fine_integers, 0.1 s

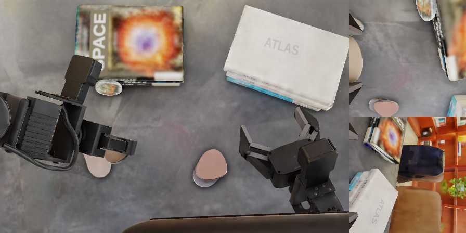R 318 -131 161, 89 28 -37, 30 -96 -1, 95. L 293 145 84, 1 -46 -89, -34 -84 43, 66. Camera 154 38 911, 22 -1 -98, -2 -100 0
31849,-13126,16128,-24364,-3646,-16556,9533,29257,14459,8408,26359,-4518,1261,6641

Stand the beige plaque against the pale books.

29628,-9865,15580,-23591,-4214,-16980,8935,30122,12256,10197,24527,-5105,-117,5388
